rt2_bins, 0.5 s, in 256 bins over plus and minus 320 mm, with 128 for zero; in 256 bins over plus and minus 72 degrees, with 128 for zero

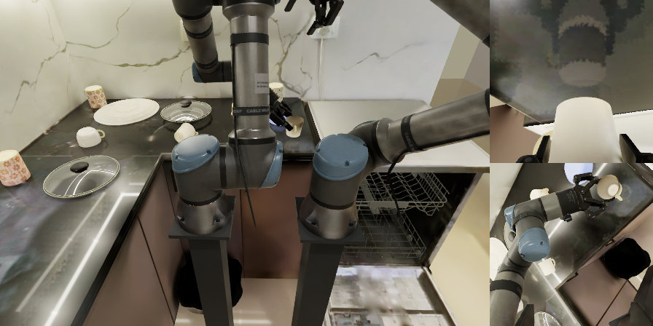R 251 -76 457, 33 42 -85, -59 -61 -53, 88. L 451 -106 59, -28 -71 -64, 94 -35 -2, 66. Camera -560 5 579, 82 7 -57, 7 -100 -3

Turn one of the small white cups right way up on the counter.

0 128 128 128 128 128 128 0 128 128 125 128 128 128 178
